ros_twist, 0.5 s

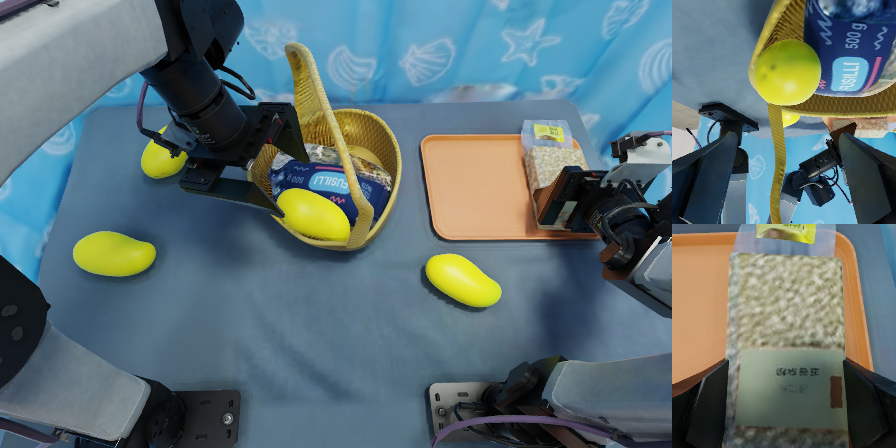R 321 -394 30, 89 -2 -45, -3 -100 -1, 78. L 283 59 150, -14 -31 -94, 93 -37 -2, 83. Camera 50 1 558, 39 -2 -92, -3 -100 1

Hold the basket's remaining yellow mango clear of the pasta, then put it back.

right_twist: {linear: {x: -0.011, y: 0.000, z: 0.034}, angular: {x: 0.03, y: 0.06, z: 0.02}}
right_gripper: {position: 0.038}
left_twist: {linear: {x: 0.000, y: -0.029, z: -0.074}, angular: {x: -0.01, y: -0.06, z: 0.00}}
left_gripper: {position: 0.082}
